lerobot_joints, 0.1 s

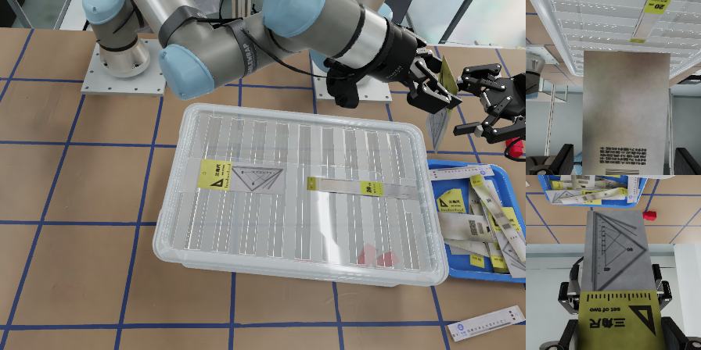R joints 123 -61 73 -150 -41 146, 480 336 444, 0 91 -42, -100 0 -1, 74. L joints -48 -102 -85 -145 45 -22, 480 367 384, 1 -94 -33, 100 1 -1, 88. Camera 870 7 830, -49 6 -87, 2 100 6
{"right_j1.pos": 123.2, "right_j2.pos": -61.5, "right_j3.pos": 72.8, "right_j4.pos": -150.2, "right_j5.pos": -41.3, "right_j6.pos": 146.0, "right_grip.pos": 84, "left_j1.pos": -48.3, "left_j2.pos": -101.6, "left_j3.pos": -84.9, "left_j4.pos": -145.4, "left_j5.pos": 44.9, "left_j6.pos": -21.5, "left_grip.pos": 100}

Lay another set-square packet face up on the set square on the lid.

{"right_j1.pos": 121.9, "right_j2.pos": -63.1, "right_j3.pos": 75.9, "right_j4.pos": -150.4, "right_j5.pos": -40.4, "right_j6.pos": 144.0, "right_grip.pos": 70, "left_j1.pos": -43.6, "left_j2.pos": -107.5, "left_j3.pos": -73.5, "left_j4.pos": -149.3, "left_j5.pos": 50.0, "left_j6.pos": -20.8, "left_grip.pos": 100}
